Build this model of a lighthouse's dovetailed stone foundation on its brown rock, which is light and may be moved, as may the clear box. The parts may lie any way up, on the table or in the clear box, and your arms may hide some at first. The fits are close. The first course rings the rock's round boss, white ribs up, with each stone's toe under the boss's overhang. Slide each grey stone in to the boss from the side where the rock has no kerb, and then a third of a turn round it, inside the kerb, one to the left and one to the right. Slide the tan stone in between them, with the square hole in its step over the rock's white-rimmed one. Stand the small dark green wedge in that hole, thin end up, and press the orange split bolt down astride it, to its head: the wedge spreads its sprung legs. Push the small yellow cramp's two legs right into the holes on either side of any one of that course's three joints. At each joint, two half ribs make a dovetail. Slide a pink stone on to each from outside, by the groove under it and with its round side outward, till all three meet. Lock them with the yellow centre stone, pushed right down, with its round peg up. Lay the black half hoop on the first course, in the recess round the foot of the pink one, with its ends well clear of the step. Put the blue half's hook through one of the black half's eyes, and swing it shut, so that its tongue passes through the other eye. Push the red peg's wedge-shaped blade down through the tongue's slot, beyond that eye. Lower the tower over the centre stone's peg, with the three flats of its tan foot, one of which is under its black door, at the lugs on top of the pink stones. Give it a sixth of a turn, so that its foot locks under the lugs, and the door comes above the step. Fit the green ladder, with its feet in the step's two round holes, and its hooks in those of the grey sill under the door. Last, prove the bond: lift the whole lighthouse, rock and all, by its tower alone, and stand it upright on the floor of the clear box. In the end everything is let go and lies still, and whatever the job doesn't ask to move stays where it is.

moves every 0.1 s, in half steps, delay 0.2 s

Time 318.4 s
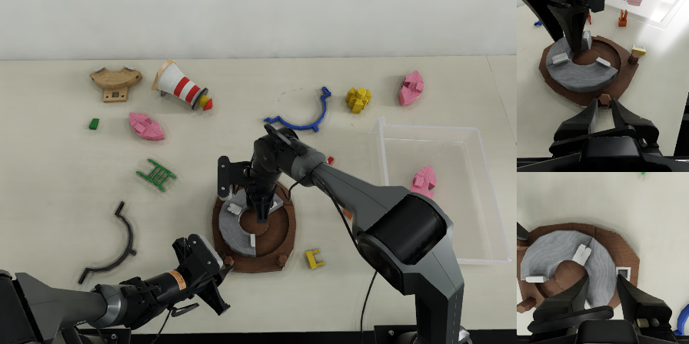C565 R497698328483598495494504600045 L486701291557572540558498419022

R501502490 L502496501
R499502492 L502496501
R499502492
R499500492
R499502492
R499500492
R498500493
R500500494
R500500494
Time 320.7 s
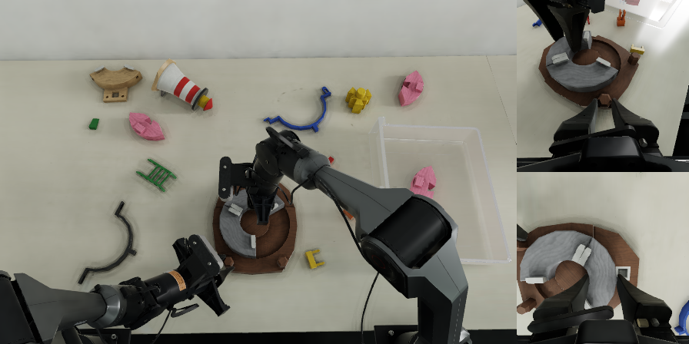C565 R498698327484599497499503600045 L487701290558572539557499418022

R521502497497546500490 L499498504
R521502494497546500490 L499498504
R521502494499548502490 L500498506
R519502493499548502490 L500498506
R518502492499548502490 L500498506
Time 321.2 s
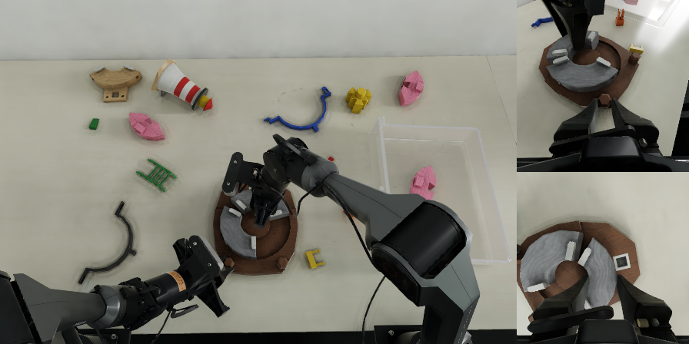C565 R502698326483599501529504596045 L487701290558572539557499418022

R516502490500546500490 L500500506
R516502490500546500490 L500500506
R516502487499546502490 L500498506
R515502486499548502490 L502498504
R513502485499548502490 L500500503
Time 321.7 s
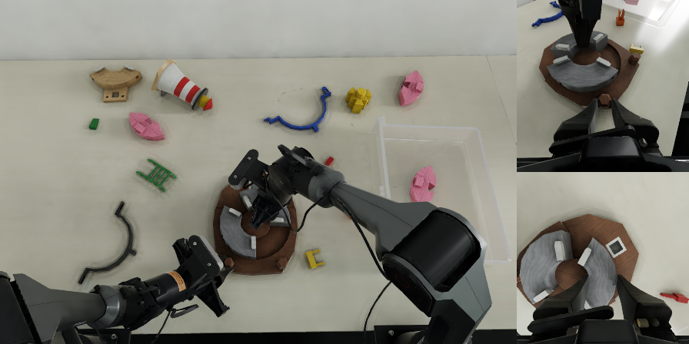C565 R506698325485599507558504581045 L487701290558572539557499418022

R511502483500548500490 L500500503
R510502482500546500490
R508502481500546500490
R508502478500546503490
R507502477500546503490
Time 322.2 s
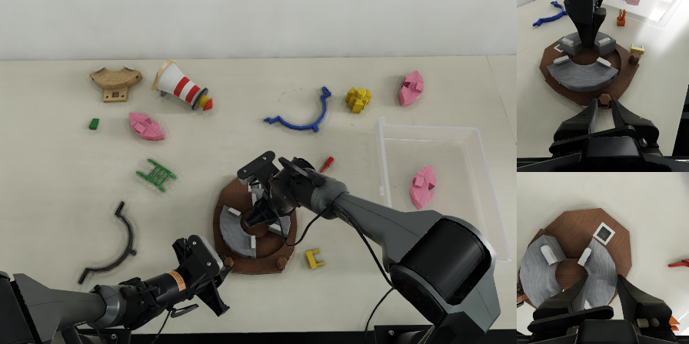C565 R510698321488599511583504556045 L486701290557572539557499418022

R505502478500544500490
R503502479500544500490
R500502479500544500490
R498502477502544501490
R498502477502542501490
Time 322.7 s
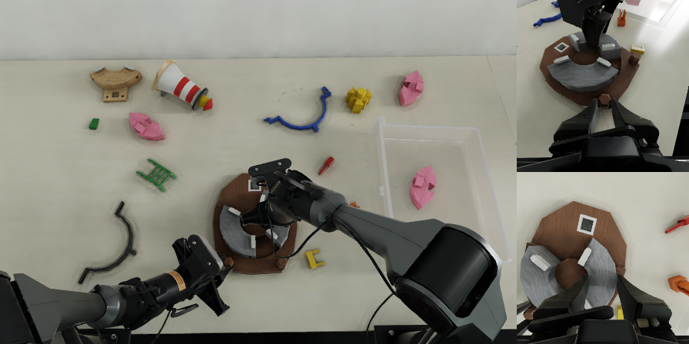C565 R512698317493599514598504522045 L486701290557572539558499418022

R497502479502542501490
R494502479500542500490
R494502479500542500490
R494502482500540500490
R493502484500538500490
